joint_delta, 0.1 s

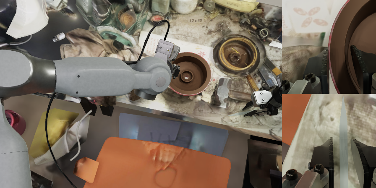R joints 44 47 -109 64 49 22 -71, 507 -272 22, -16 39 -90, 93 37 0, 21. L joints 141 69 -93 -92 -144 13 -50, 604 3 49, 50 -11 -86, -20 -98 1, 21. Camera 118 -8 1098, 33 7 -94, 22 -98 0

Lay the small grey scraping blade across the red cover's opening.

R507505484502506501507499 L501500501500500500500479
